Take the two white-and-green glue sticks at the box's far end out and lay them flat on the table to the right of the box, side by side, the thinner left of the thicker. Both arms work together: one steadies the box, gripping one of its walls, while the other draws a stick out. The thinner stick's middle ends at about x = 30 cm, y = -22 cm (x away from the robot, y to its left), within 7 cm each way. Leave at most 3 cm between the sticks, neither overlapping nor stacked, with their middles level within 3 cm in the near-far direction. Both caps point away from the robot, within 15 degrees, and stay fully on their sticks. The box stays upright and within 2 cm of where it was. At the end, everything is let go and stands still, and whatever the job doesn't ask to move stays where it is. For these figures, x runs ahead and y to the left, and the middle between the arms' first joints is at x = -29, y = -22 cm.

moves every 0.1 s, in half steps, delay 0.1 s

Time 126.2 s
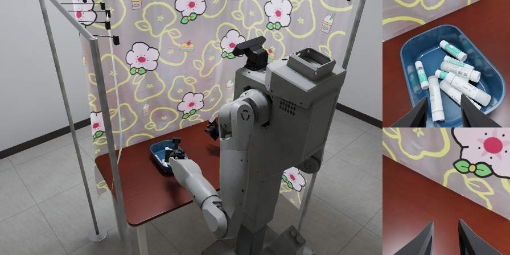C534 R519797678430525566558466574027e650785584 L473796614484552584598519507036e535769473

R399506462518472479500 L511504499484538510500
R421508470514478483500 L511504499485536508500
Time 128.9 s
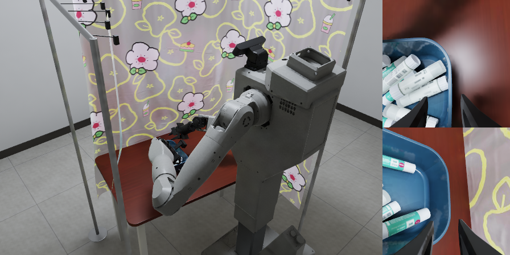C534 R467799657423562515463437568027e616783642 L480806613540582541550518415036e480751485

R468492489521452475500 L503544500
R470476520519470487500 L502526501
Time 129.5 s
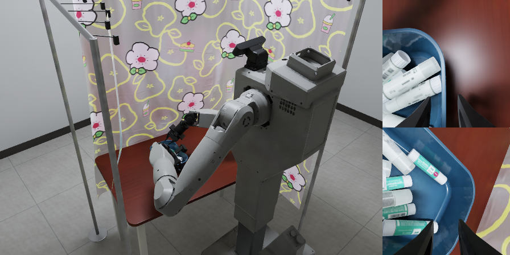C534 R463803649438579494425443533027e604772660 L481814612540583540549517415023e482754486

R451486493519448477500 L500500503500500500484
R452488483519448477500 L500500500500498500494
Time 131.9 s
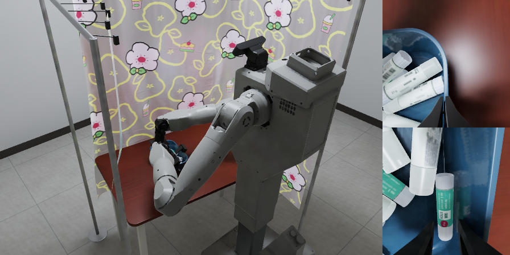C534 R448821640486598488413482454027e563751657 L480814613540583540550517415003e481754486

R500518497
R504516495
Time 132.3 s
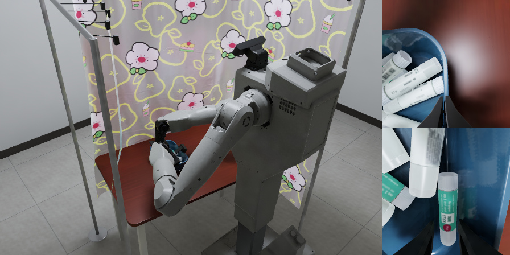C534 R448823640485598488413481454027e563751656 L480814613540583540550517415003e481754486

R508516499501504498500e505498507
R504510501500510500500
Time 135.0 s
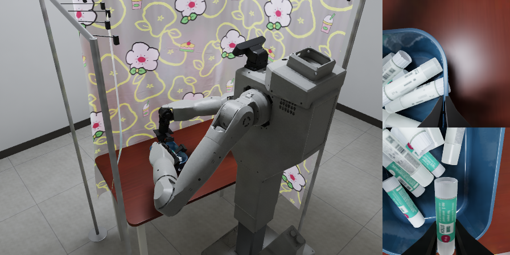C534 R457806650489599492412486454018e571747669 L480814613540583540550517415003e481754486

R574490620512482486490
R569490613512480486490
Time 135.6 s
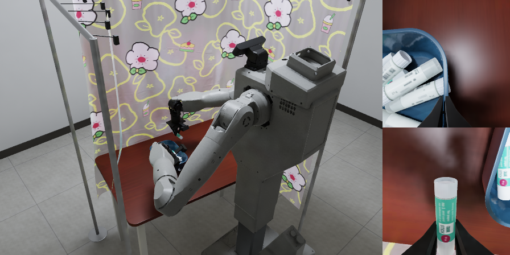C534 R477809679503600501422503438018e583742682 L480814613540583540550517415003e481754486

R514578533
R496552515
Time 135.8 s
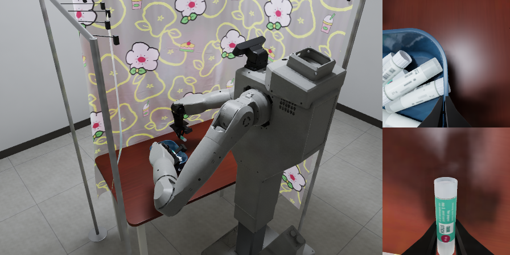C534 R482819685506600503423507437018e585742683 L480814613540583540550517415003e481754486

R490534497
R488520493
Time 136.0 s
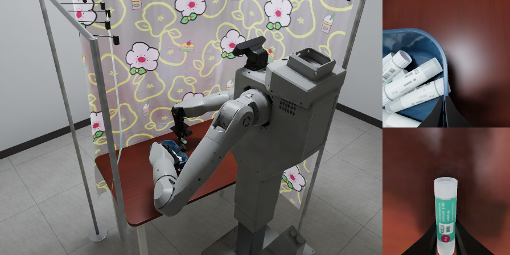C534 R482824686506600503422507437018e584743682 L480814613540583540550517415003e481754486

R492514501
R496504507
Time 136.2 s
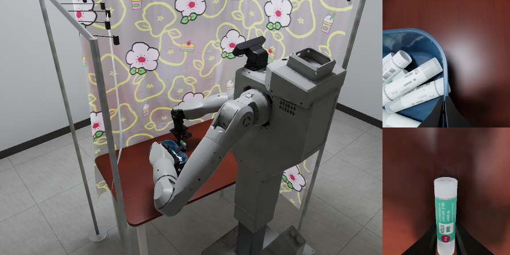C534 R481826684506600503423506436018e583744680 L480814613540583540550517415003e481754486

R496500507e498490506
R496500507e499490507
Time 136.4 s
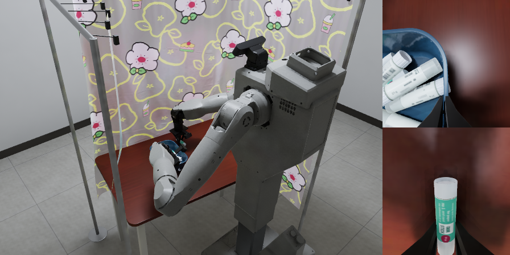C534 R481826684506600503423507436018e582744680 L480814613540583540550517415003e481754486

R498500509
R499500507
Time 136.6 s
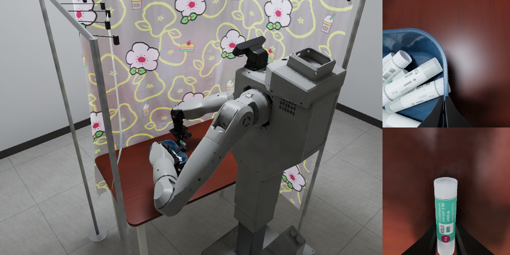C534 R481826685506600503424506436018e582743681 L480814613540583540550517415003e481754486

R499500507
R499500507
R500500506
R500500503500500500517
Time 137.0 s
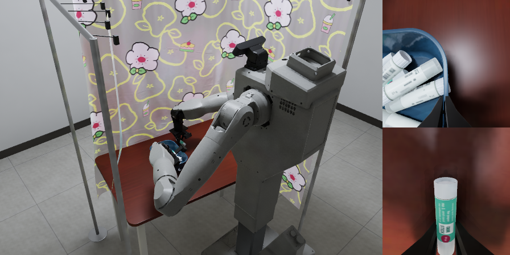C534 R481826685506600503423506436018e582743681 L480814613540583540550517415003e481754486

R500498500500500500517
R500476500500500500514
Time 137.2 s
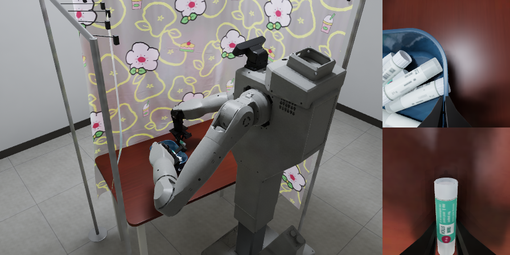C534 R481826685506600503423506436020e582743681 L480814613540583540550517415003e481754486

R496452499
R491416498502498501500
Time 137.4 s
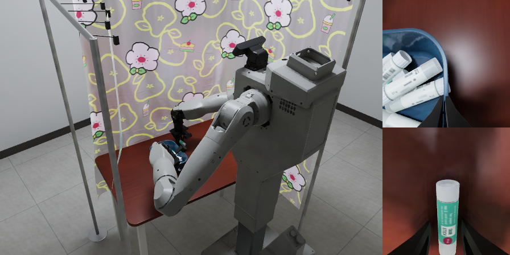C534 R481826683507600503424507436033e583743681 L480814613540583540550517415003e481754486

R491392505506498500500
R475390487508494499500
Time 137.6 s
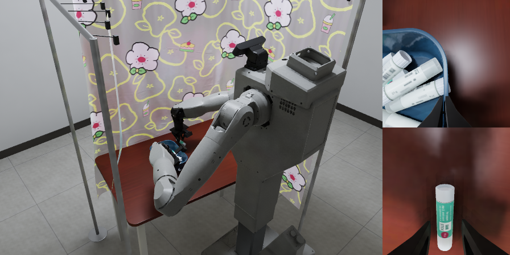C534 R482820682508600503424508435033e583741683 L480814613540583540550517415003e481754486

R461406459510490498500e457444514
R450444426511488496500e435454490
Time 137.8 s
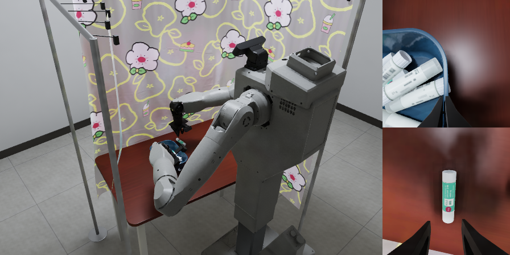C534 R481810682509599507425512435033e582737685 L480814613540583540550517415003e481754486

R436468402511486496500
R436482396508488496500
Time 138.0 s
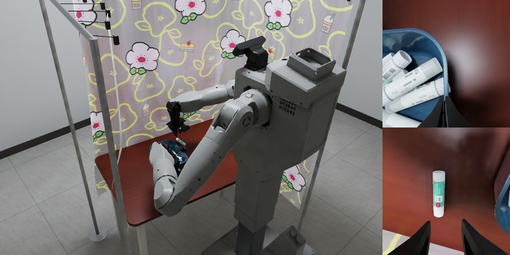C534 R478807678511599510427515434033e578734685 L480814613540583540550517415003e481754486

R442492401507490495500
R460504435504494498500
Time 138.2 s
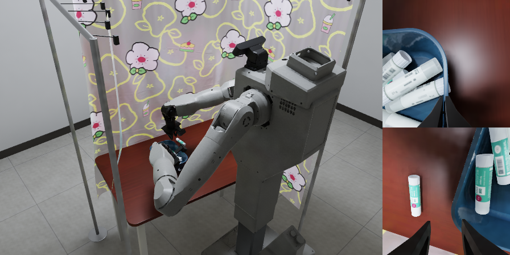C534 R471806664512598514431518430033e569733679 L480814613540583540550517415003e481754486

R474514460e467496475
R491510489e485492493
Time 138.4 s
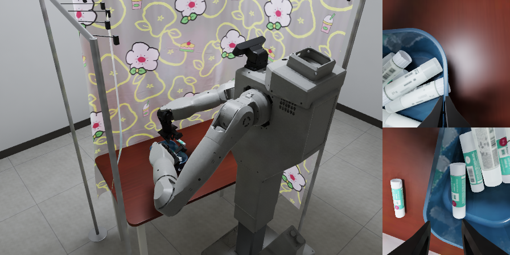C534 R467807657512598515432519429033e564734674 L480814613540583540550517415003e481754486

R496498507
R494486508
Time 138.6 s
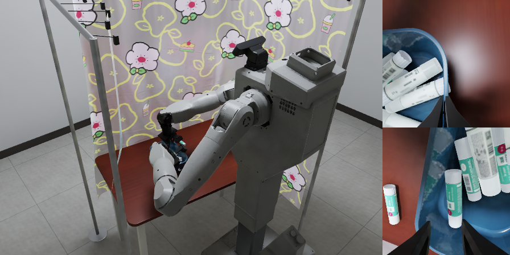C534 R468810656513598516433520429033e563734673 L480814613540583540550517415003e481754486

R494486508
R495488506
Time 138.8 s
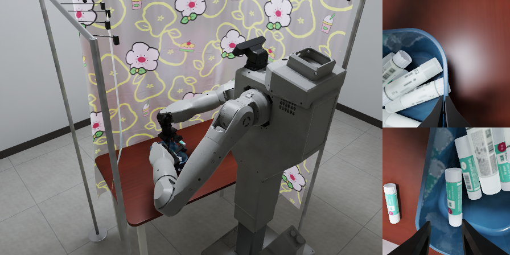C534 R467810656513598516433520429033e563734673 L480814613540583540550517415003e481754486

R495488506
R495490506
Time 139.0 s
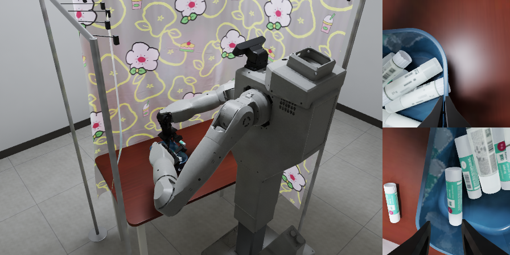C534 R467809656513598516433520429033e563734674 L480814613540583540550517415003e481754486

R497494503
hold
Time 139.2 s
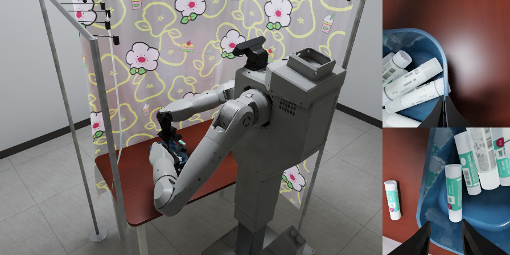C534 R467808657512598516432520429033e563733674 L480814613540583540550517415003e481754486

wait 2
R496518502497496503500
R492536504493490505500
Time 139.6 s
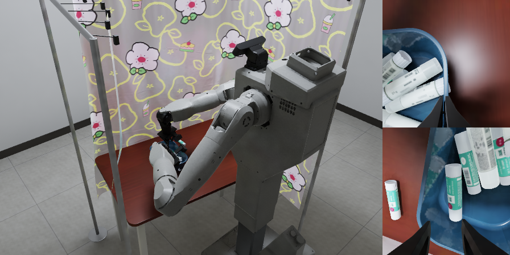C534 R466808657512598515432519429033e563733674 L480814613540583540550517415003e481754486

R493554505493488505500
R499566504495490503500
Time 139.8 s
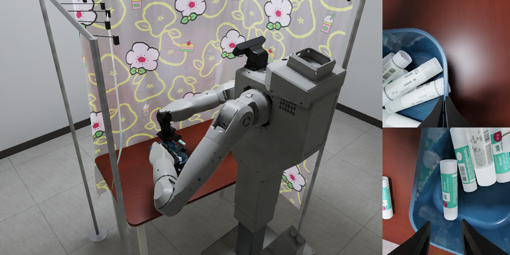C534 R464811658508599513434515426033e563734674 L480814613540583540550517415003e481754486

R503558497496494502500
R504546495e505538475
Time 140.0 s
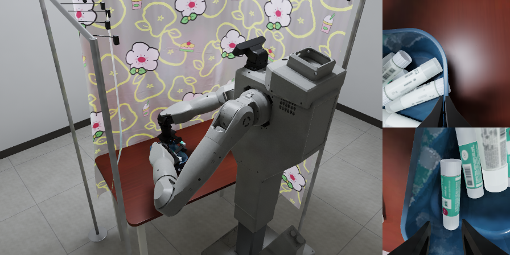C534 R465817659507599511436513424033e564736673 L480814613540583540550517415003e481754486

R499532492e503534474
R500530484
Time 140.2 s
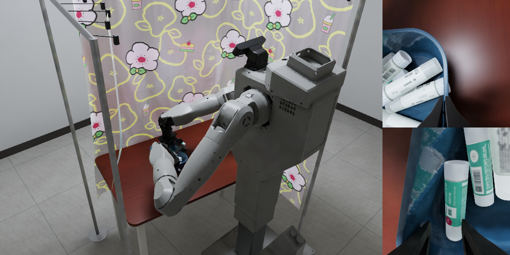C534 R465820660507599512436513424033e565739671 L480814613540583540550517415003e481754486

R503530487
R498524493
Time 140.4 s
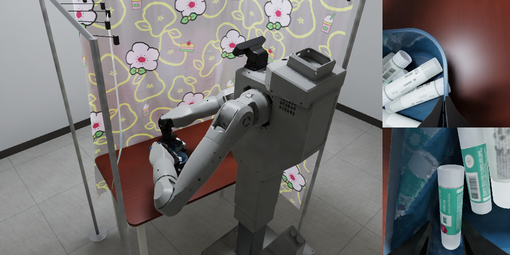C534 R465823659507599511436513424033e565741669 L480814613540583540550517415003e481754486

R498516496
R498508493
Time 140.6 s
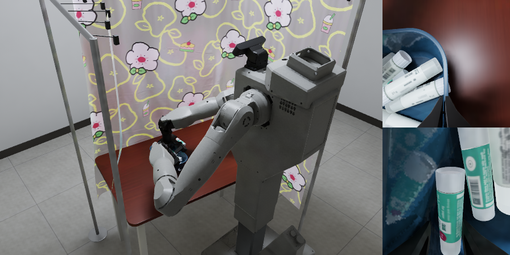C534 R465825659507599511436513424033e565741669 L480814613539583540550517415003e481754486

R500506494500498500481
R500506494500498500481
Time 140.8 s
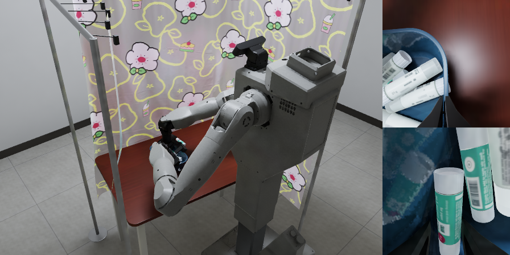C534 R465825659507599511436513424033e564741668 L480814613539583540550517415003e481754486

R500504494503498500489e501512490
R501504496503498500493e502512491
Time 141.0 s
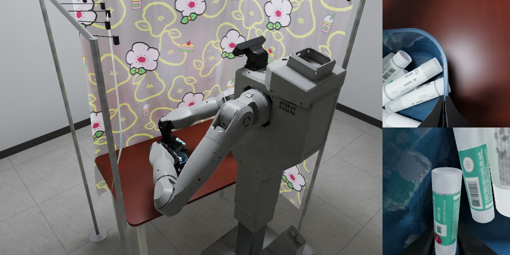C534 R465825659506599510436512424022e564742668 L480814613539583540550518415003e481754486

R504508495501498498493
R503504497500500500493
